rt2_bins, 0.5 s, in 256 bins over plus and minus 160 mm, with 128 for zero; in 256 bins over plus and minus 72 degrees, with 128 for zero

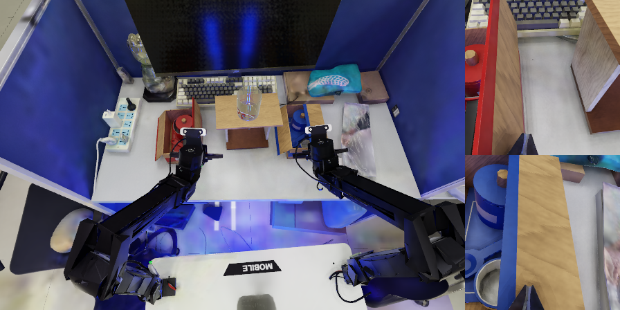R 414 -269 101, 79 -24 -56, -9 -95 29, 0. L 434 144 127, 86 -12 -49, -13 -99 1, 0. Camera 36 48 833, 44 -2 -90, -7 -100 -2

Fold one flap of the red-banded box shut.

0 128 129 129 128 128 128 255 128 160 105 128 128 128 255
